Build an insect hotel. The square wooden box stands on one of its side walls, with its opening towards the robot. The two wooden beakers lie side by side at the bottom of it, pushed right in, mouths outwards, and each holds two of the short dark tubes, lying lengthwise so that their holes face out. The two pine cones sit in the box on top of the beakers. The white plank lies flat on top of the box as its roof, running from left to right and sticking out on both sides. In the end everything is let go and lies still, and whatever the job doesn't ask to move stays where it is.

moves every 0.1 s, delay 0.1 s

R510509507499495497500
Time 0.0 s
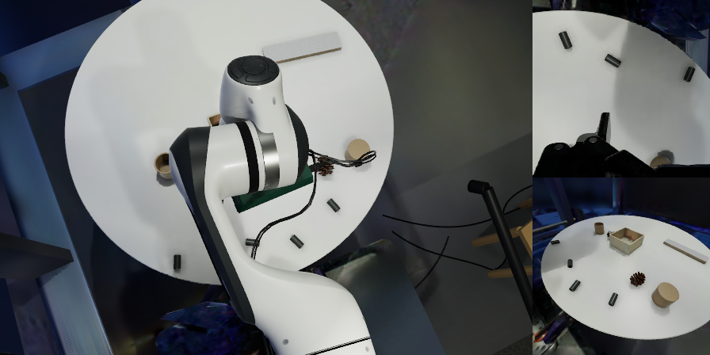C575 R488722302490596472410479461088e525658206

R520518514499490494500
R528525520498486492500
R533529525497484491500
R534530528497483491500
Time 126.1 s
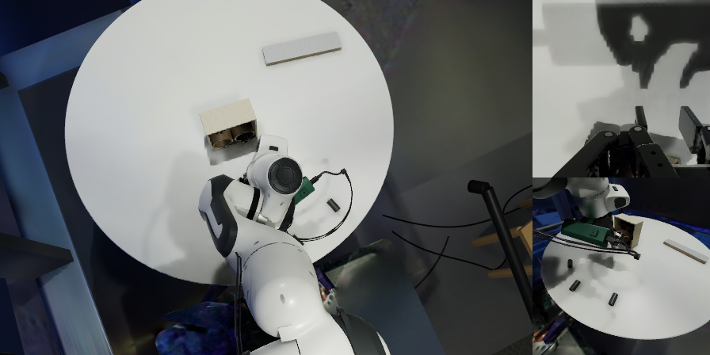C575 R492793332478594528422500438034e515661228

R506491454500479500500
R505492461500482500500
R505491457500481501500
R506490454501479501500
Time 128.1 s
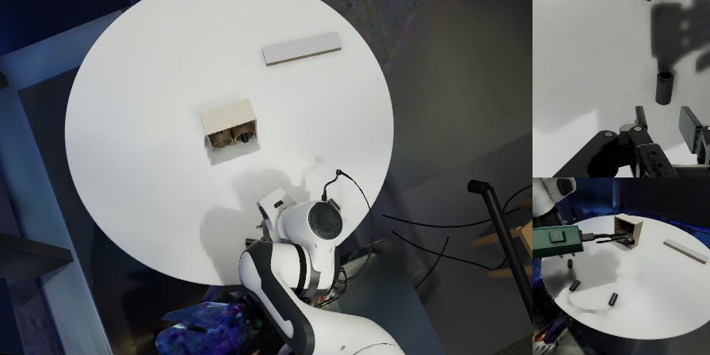C575 R496786291464593505484499401034e545662192

R502498488501496499500
R502498491
R502499494
R502500496
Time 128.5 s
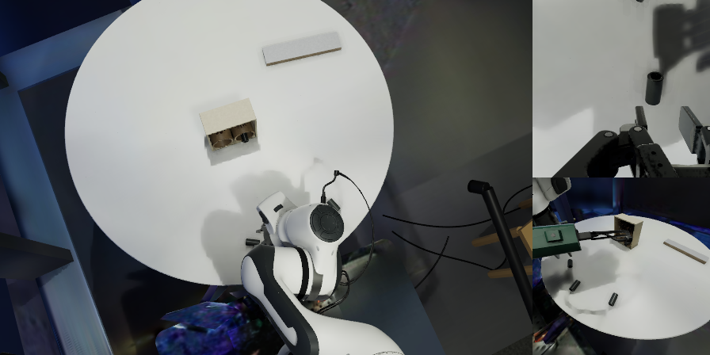C575 R496786288464593504488499401034e546663189

R502500496
R502500497
R502500497
R501499498
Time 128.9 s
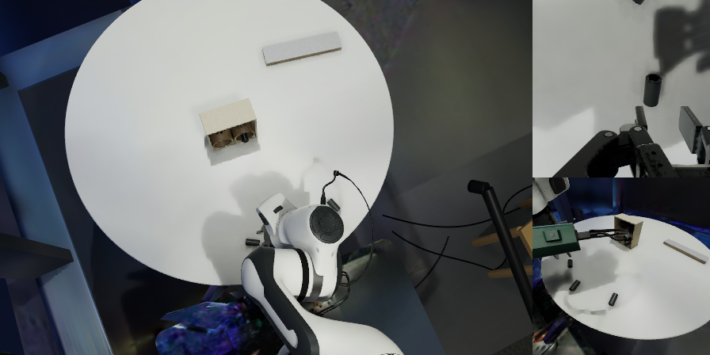C575 R497786288464593504489500401034e546663189

hold
hold
hold
hold
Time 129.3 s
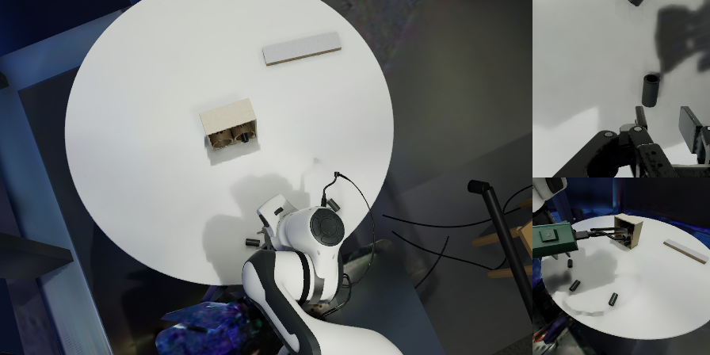C575 R497786287464593504489500401034e547664187

hold
hold
hold
R501513500
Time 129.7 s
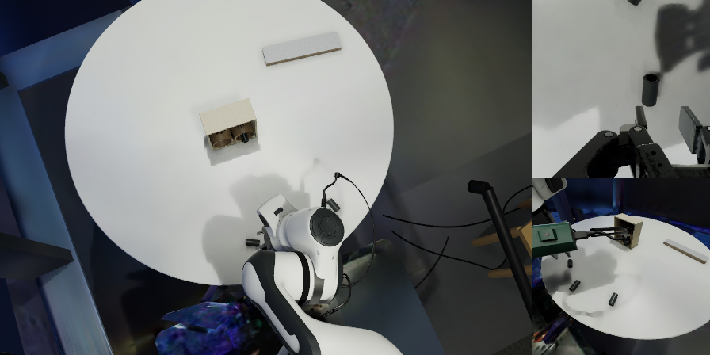C575 R497786287464593504488500401034e547664187

R501522500
R501524501
R502528503
R502528505
R502527506
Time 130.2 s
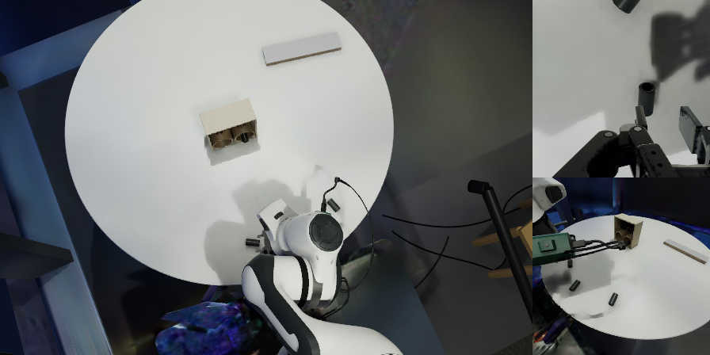C575 R497790286465593505487500401034e547663189

R501525507
R502523507
R502521507
R503517507
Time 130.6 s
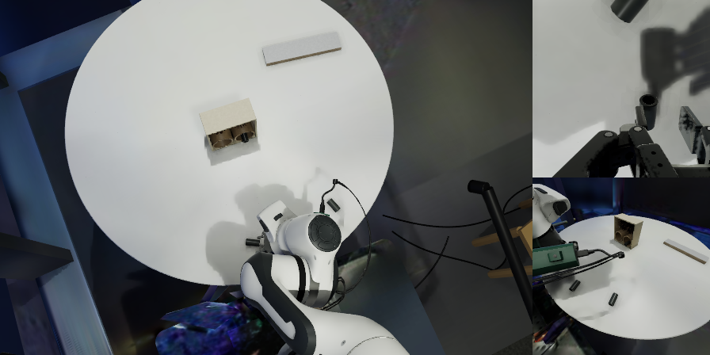C575 R497795286464593504488500401034e546662195

R503516507
R503516507
R503517507
R504515507
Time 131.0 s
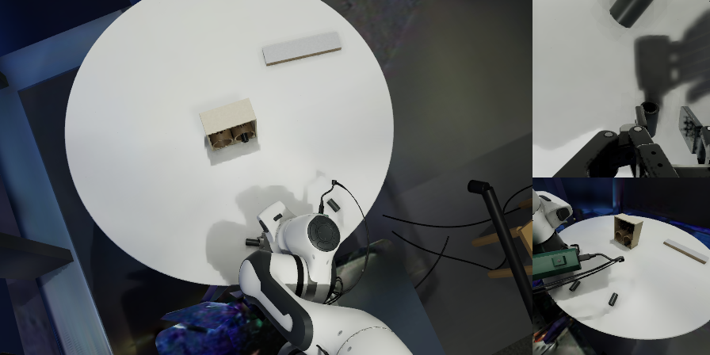C575 R496797286464593504488499401034e546661199

R504513507
R505511507
R505509507
R505508508
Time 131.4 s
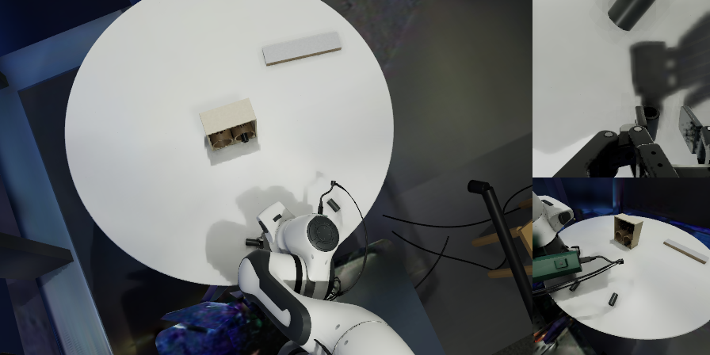C575 R496799286464593503488499401034e545661201

R505508508
R505508506
R504506505
R502504504
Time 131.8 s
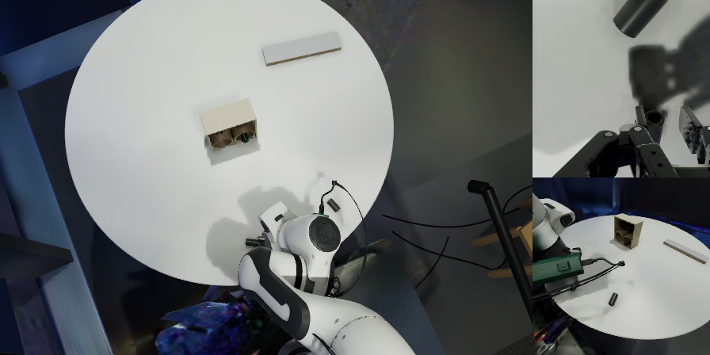C575 R497800287464593504488500401034e544660203

R500501503
R499499502
R499498500
R499498499
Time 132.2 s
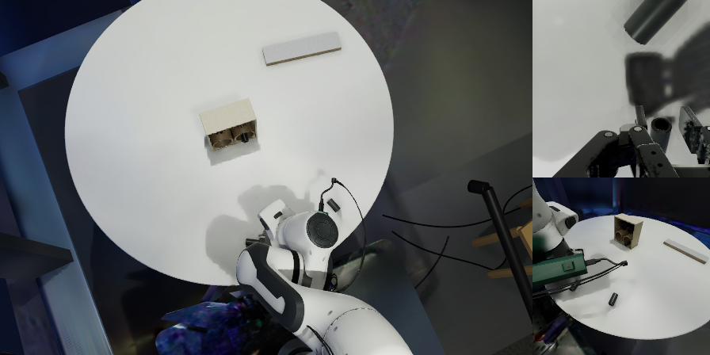C575 R498801288466594504489500401034e542660206

R499498498
R499498498
R499498498
R499498498
R499498498
R499498498
R499498498500500501466
R499498498500500501466
R499498498500500501467
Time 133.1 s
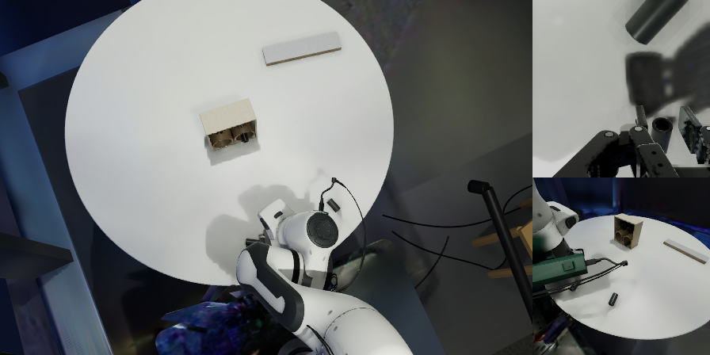C575 R498801288465594504488500401026e542660206

R499498498500500501483
R499498498500500501483
R499499498500500501483
hold
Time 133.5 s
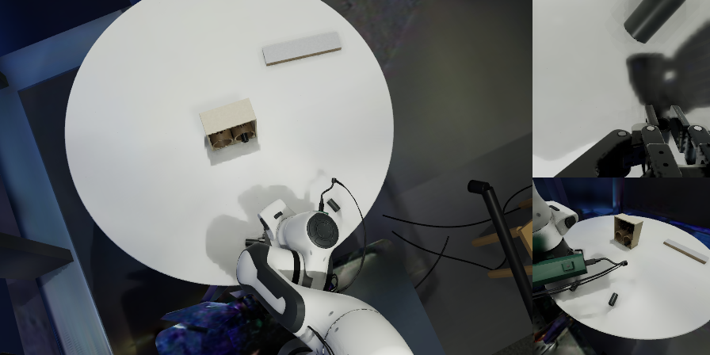C575 R498801288465594504488500401018e542660205

hold
hold
hold
hold
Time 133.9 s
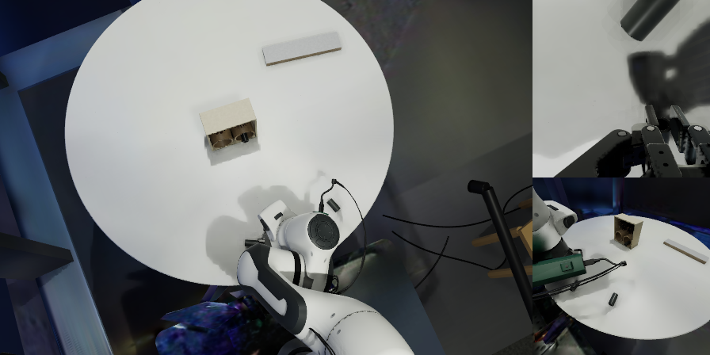C575 R497801287464593504488500401018e543660204

hold
R500485509500504500490
R499469517500509500490
R497469531500517499490
R496474542500523498490
R495485547499526497490
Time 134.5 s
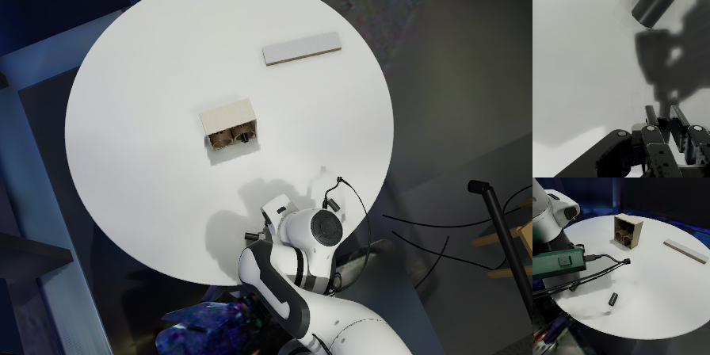C575 R497795292463593508479500402018e543660201

R495495550498528497490
R495502553498529496490
R495508556497529494490
R493511557496529493490
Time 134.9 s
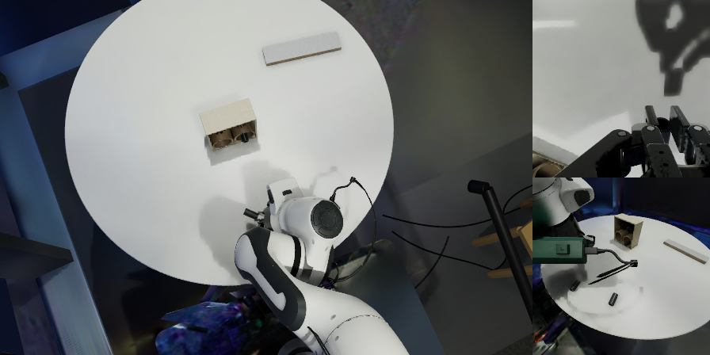C575 R497789304464591518454499411018e540660203

R492512558496530493490
R491512559497530494490
R491512559497530494490
R490511558497529494490
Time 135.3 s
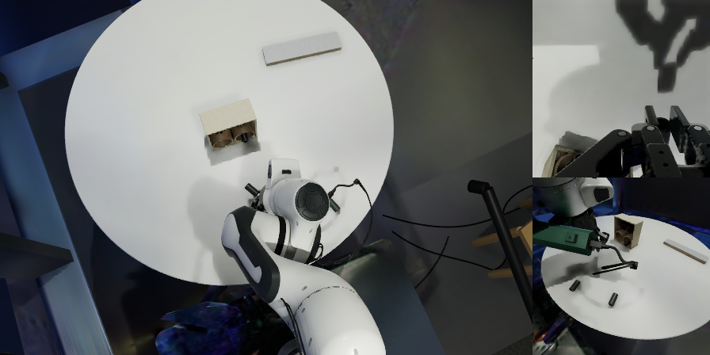C575 R496788318472593525430498429018e530658213

R490511557498528495490
R491512544498520495490
R493513540499518495490
R494513536499516494490
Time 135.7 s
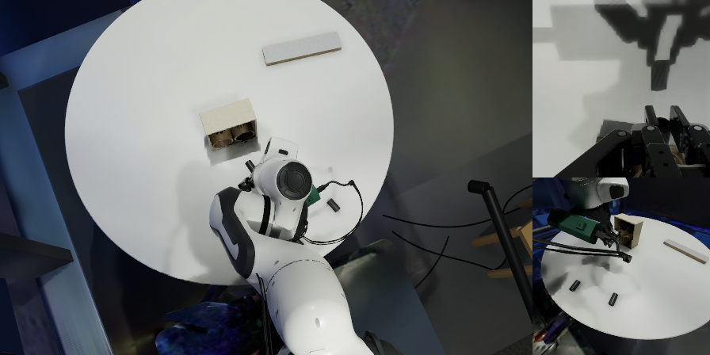C575 R495787331479593529414496449018e522659222

R493512534499515495490
R492512531499513495490
R491515527499509495490
R490517523499506495490
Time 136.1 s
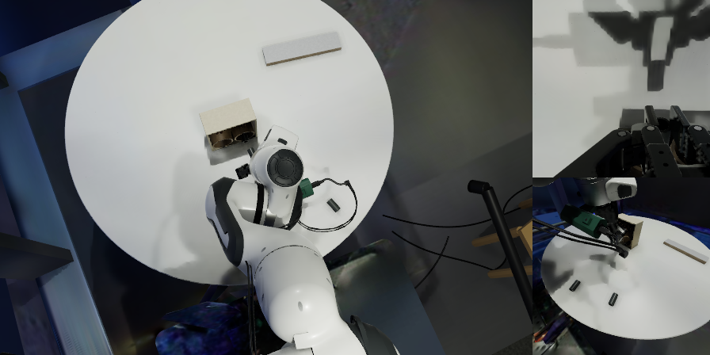C575 R495787339483594531407496462018e517660227

R489519519499503495490
R488519517499502495490
R488519516499502496490
R488519516499503496490
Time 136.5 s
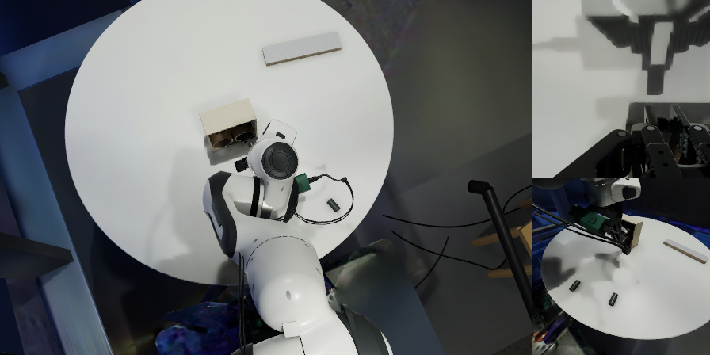C575 R495788343486594531406498465018e514661230

R488519515499503497490
R488518513499503497490
R488516510499502498490
R489515508
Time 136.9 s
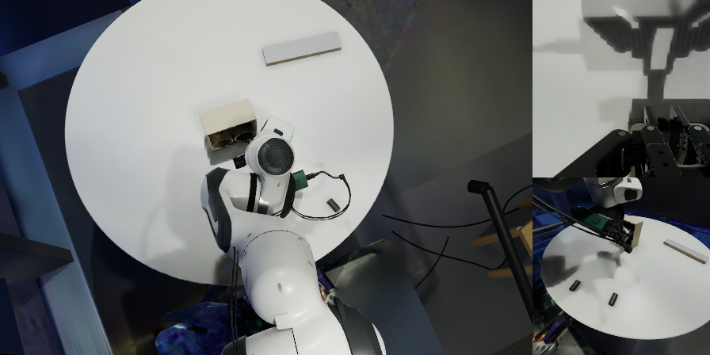C575 R494789345487594531406499466018e512662232

R490514507
R490514506
R491514506
R492514506
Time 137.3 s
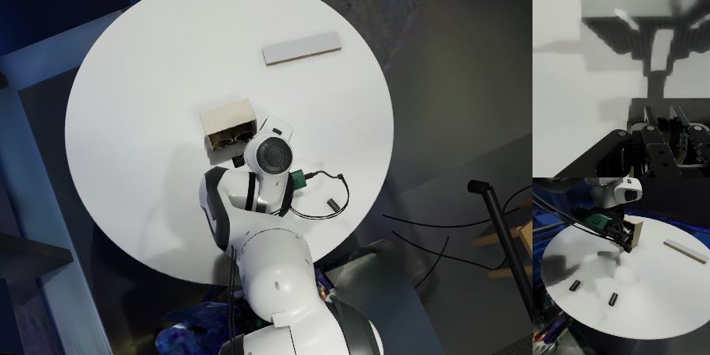C575 R493790345487594531406498467018e511663233

R495512505
R499508504
R501504503
R502499501
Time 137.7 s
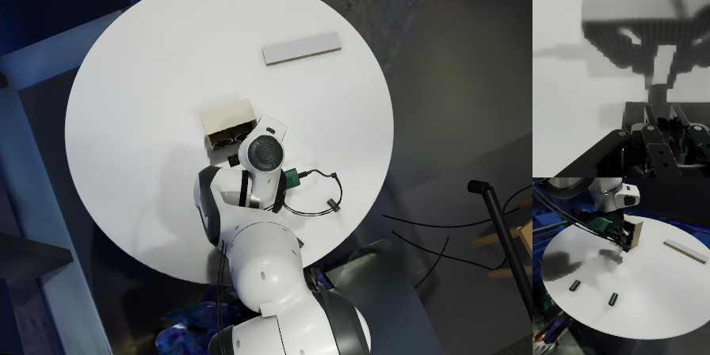C575 R491794347489595530405500468018e508664236

R501496499
R501495498
R500496497
R500496496
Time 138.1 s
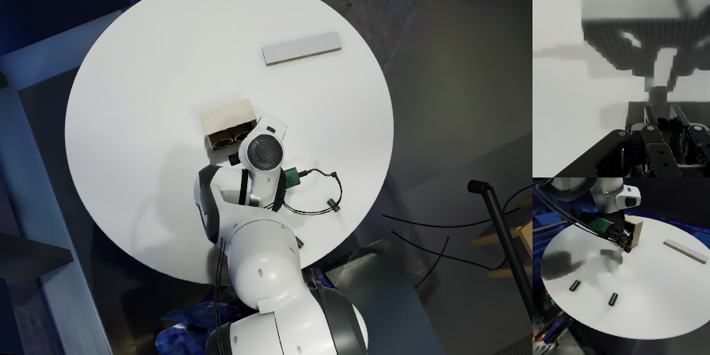C575 R492794348490595531405500468018e507665237

R499496496
R499496496
R500497496
R500498496
R500500495
R501501495
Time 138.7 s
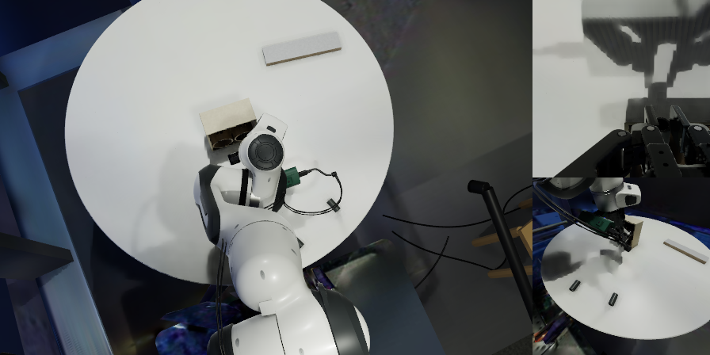C575 R492793348489594531405500468018e508664237

R501501497
hold
hold
hold
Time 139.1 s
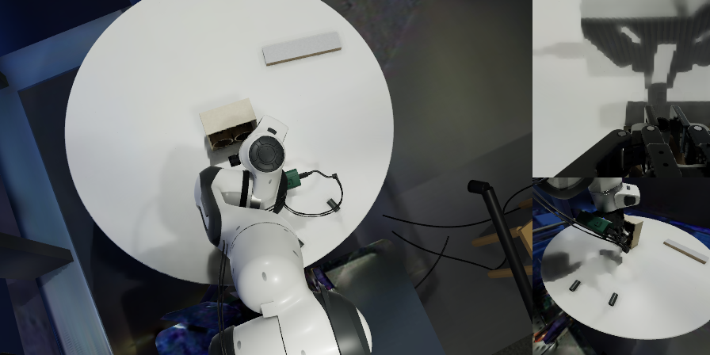C575 R492793347489594531405499468018e508664236

hold
R499500505
R497501509
R496501513
R495502517
R494503519
R494505522
R495508522
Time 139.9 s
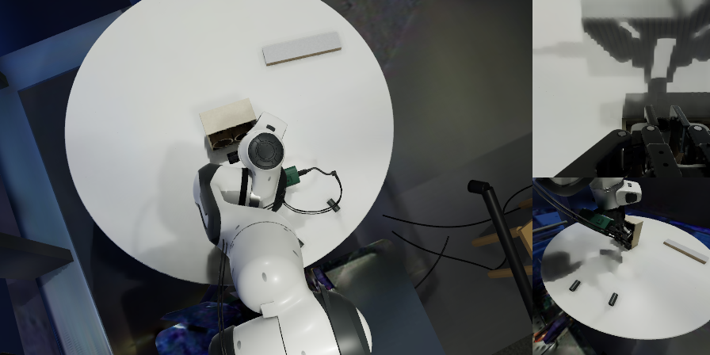C575 R491792348488594531405499468018e508664236

R496510522
R496511521
R496511521
R496511521
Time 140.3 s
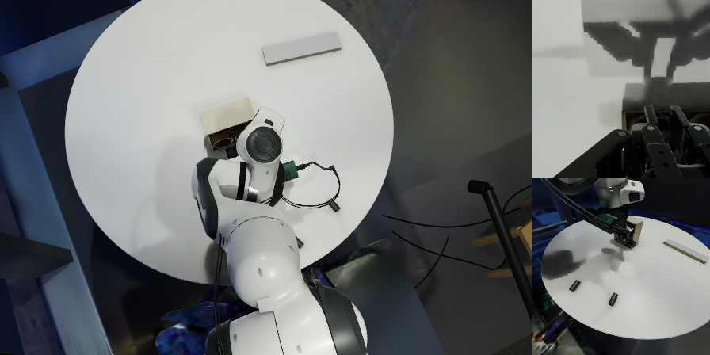C575 R490791351488594531405499468018e507665238

R496510520
R497510517
R497510514
R498510512
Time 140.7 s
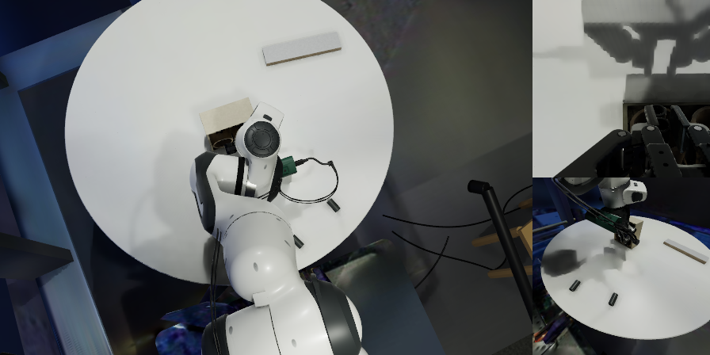C575 R489792354489594531405499468018e505666240

R498510510
R499509509
R500507507
R500504504
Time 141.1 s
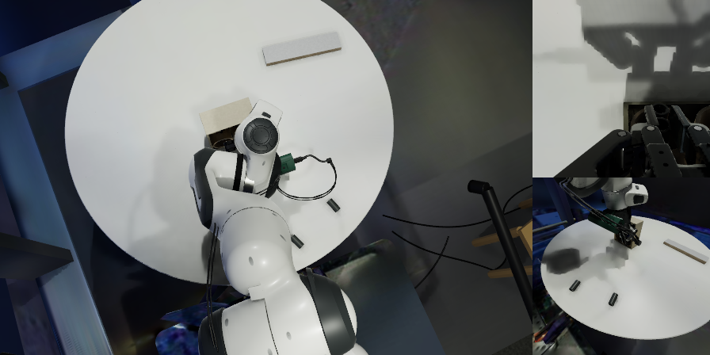C575 R489793356489594531405499468018e504668242

hold
R500500498
R500500496
R500500496
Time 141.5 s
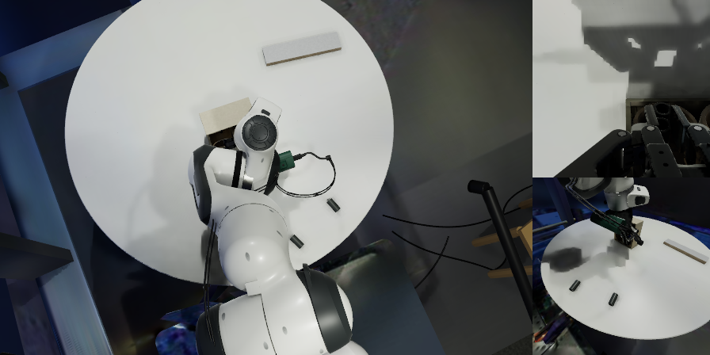C575 R489794358489594531405500468018e503669244

R500500496
R500500496
R500500496
R500500496
R500500496
R500500496
R500500496500500500514
R500500497500500500512
R500500497500500500512
R500499498500500500505
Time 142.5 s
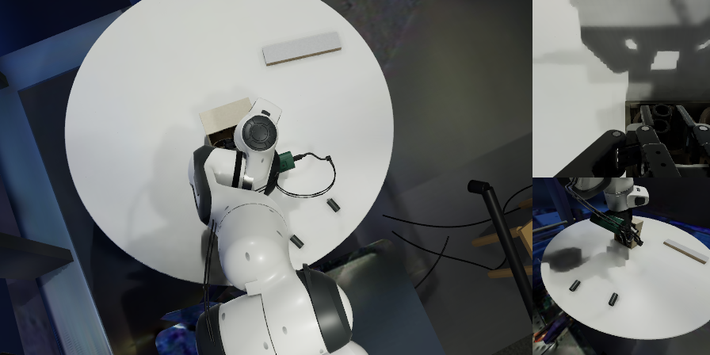C575 R489795357489595530405500468028e503669243

R500495502
R499493504
R499493504
R499494504
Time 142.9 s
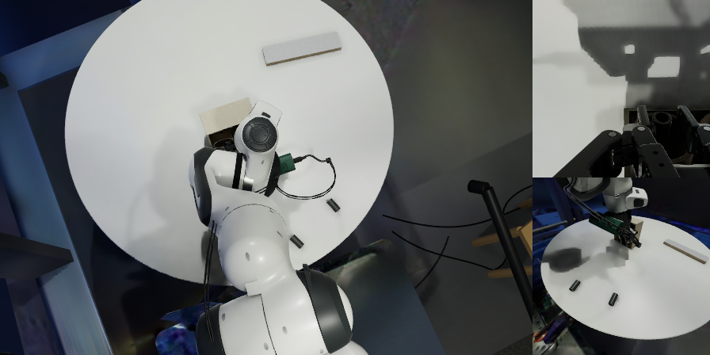C575 R489795356489595530405500468030e503668243

R500496503
R501499502
R501501502
R501501502
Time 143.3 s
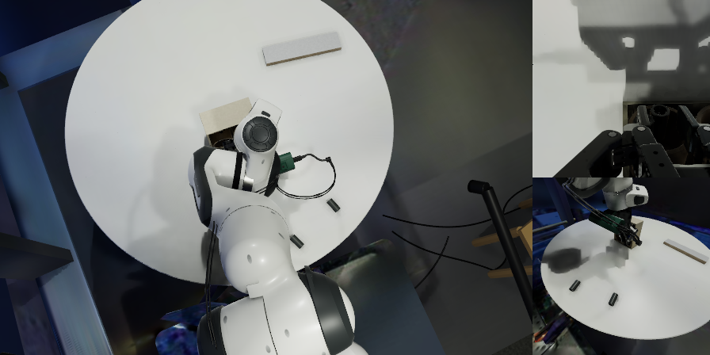C575 R488794357489595531405499468030e504668243

R501501502
R503499495502500499500
R504498489503500500500
R504498487
R503502484
R502504484502500501500
R501505487
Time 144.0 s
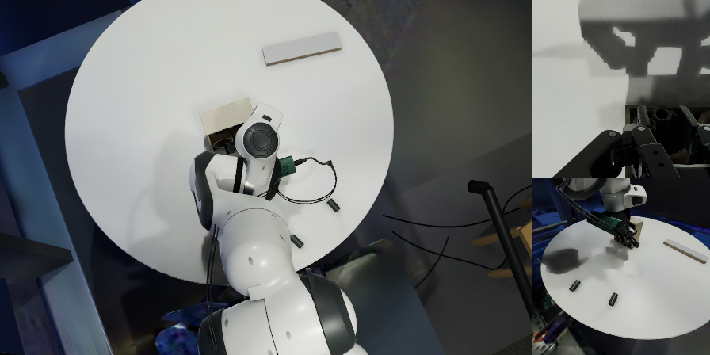C575 R489794355490594533405500468030e504667242

R500507489
R498508492
R498509495
R499510497
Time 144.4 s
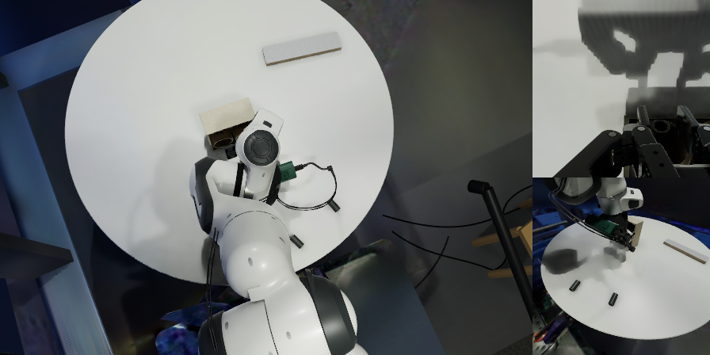C575 R489796353490594534405501468030e504667241

R501509498
R502508499
R502507500
R502507500
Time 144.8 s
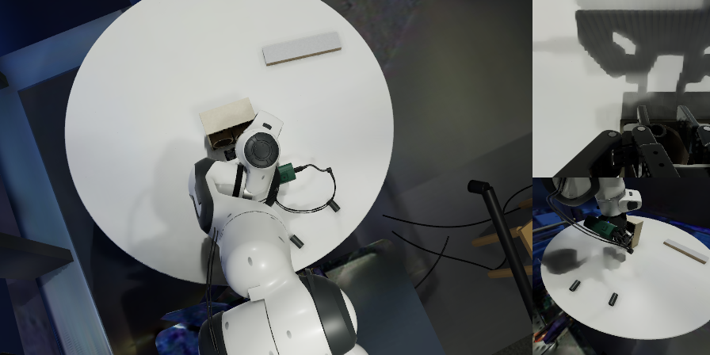C575 R489796352489593534405500468030e504667241

R502507500
R502507500
R502507501
R502505501
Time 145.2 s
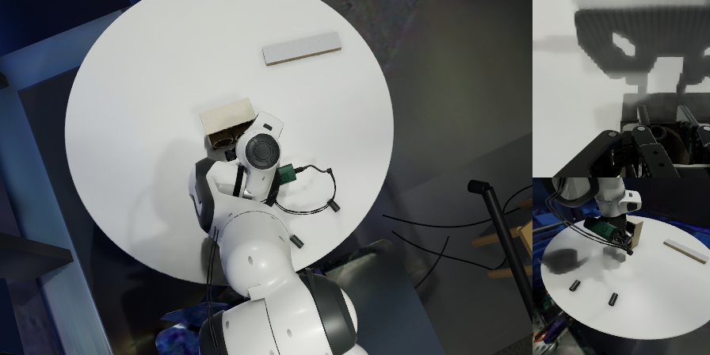C575 R489797352488593534405500468030e504667242

R501503501
hold
R499499501
R498498501
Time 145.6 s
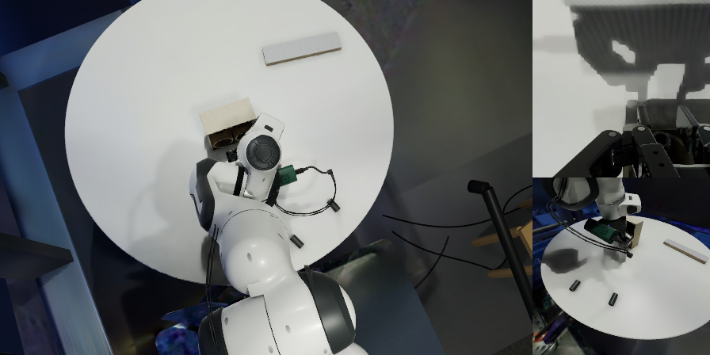C575 R490798352489593534405500468030e504668243

R499498501
R499498501
R499498501
R499498501
R499499501
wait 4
R499500499500499500472
R499500499500499500472
